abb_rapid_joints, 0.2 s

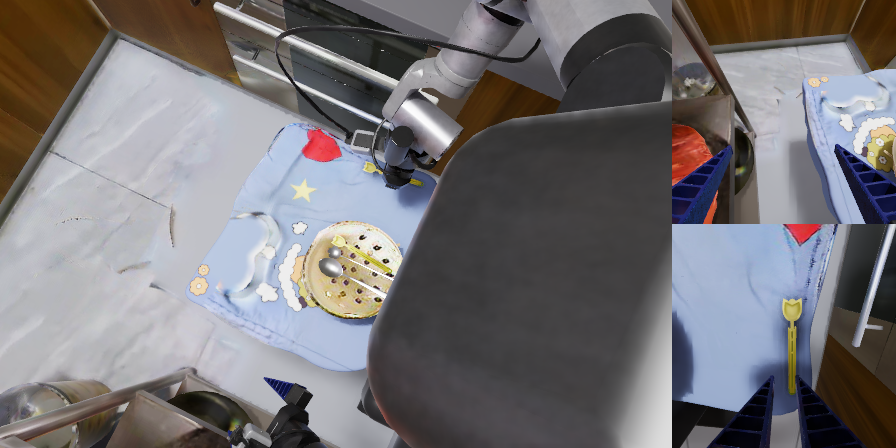R joints -40 -59 97 -89 -38 32 -24, 178 -316 68, 8 3 -100, 14 -99 -2, 23. L joints 41 15 -15 -115 10 12 94, 233 218 205, 79 -12 -60, -15 -99 1, 103. Camera 166 16 1093, 8 -17 -98, -90 -43 0
T_ROB_R: MoveAbsJ [-40.1,-59.0,97.3,-89.3,-38.0,31.8,-23.8], vmax, fine, tool0;
T_ROB_R: g_MoveTo 22.7;
T_ROB_L: MoveAbsJ [41.0,15.4,-14.8,-115.0,10.1,12.1,94.3], vmax, fine, tool0;
T_ROB_L: g_MoveTo 103.4;

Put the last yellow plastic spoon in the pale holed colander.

T_ROB_R: MoveAbsJ [-38.9,-53.3,98.8,-78.4,-40.6,27.0,-26.4], vmax, fine, tool0;
T_ROB_R: g_MoveTo 23.3;
